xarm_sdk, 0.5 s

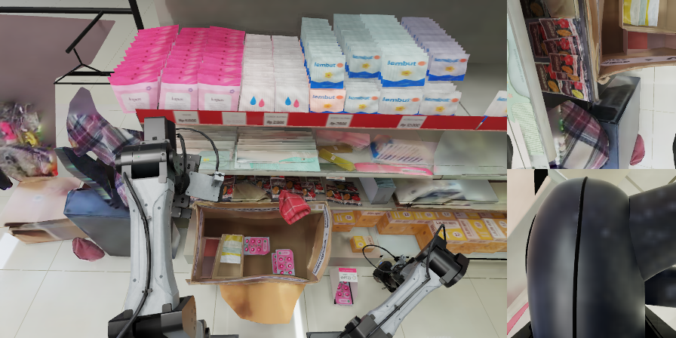R 273 -505 136, 41 -8 -91, -70 -67 -25, 48. L 312 213 735, 41 -9 -91, -90 13 -42, 98. Camera -59 73 1268, 63 -3 -77, -3 -100 2
right.set_servo_cartesian([273.1, -504.7, 135.8, -164.3, -19.3, -51.8])
right.set_gripper_position(416)
left.set_servo_cartesian([312.4, 212.9, 735.0, -155.1, -1.7, -99.0])
left.set_gripper_position(848)

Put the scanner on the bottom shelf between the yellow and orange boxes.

right.set_servo_cartesian([343.1, -553.4, 209.2, -166.7, -25.4, -34.8])
right.set_gripper_position(33)
left.set_servo_cartesian([312.4, 212.9, 735.2, -155.0, -1.7, -99.1])
left.set_gripper_position(850)
